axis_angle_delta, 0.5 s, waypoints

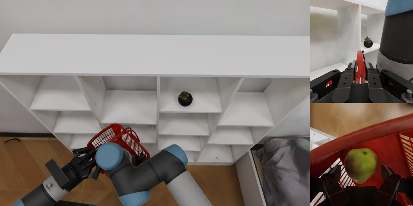R 374 101 139, 18 -12 -98, -34 92 -18, 73. L 378 190 302, 71 -70 -6, -70 -71 0, 15. Camera 142 3 971, 55 1 -84, 1 -100 0

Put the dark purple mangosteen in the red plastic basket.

right position: -0.2 -0.1 2.3; rotation: 0.44 -0.88 0.16 2.1; gripper: 7.3
left position: 0.0 0.0 0.0; gripper: 0.0
